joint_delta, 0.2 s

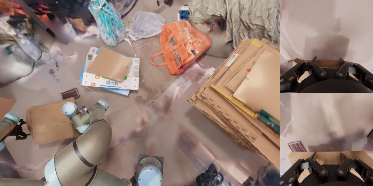R joints 135 -51 109 -159 -73 -61, 282 368 137, -10 32 -94, -95 -31 -1, 87. L joints 153 -59 114 -137 -103 127, 157 699 142, 13 -23 -96, 88 48 0, 83. Camera 241 -193 1255, 23 8 -97, 10 -99 -6

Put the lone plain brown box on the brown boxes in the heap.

R465413528551515503500 L442411498580502480501
